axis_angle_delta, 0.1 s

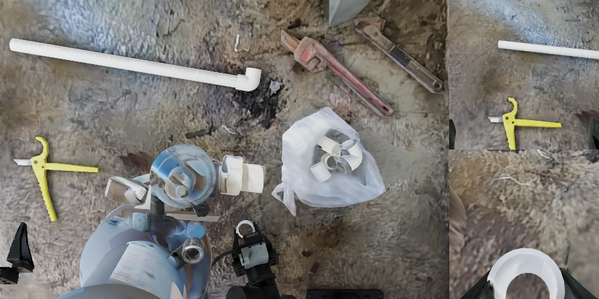R 211 39 91, 71 24 -66, 32 -95 0, 44. L 273 511 306, 84 0 -55, 1 -100 2, 98. Camera 497 129 1060, -10 -4 -99, 2 -100 4

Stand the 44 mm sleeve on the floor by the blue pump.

right position: -2.1 -1.1 -1.7; rotation: 0.29 -0.85 -0.43 9.3; gripper: 3.8
left position: 0.0 0.0 0.0
